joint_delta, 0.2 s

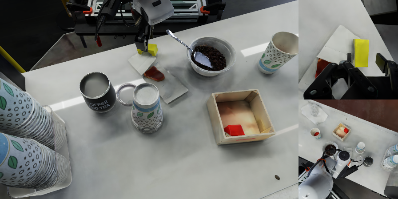R joints 29 -15 -32 -170 -16 149 -62, 292 6 63, -11 0 -99, -95 28 11, 49. Camera 745 21 532, -46 -1 -89, 0 100 -2

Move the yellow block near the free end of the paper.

R503507497499504508498501
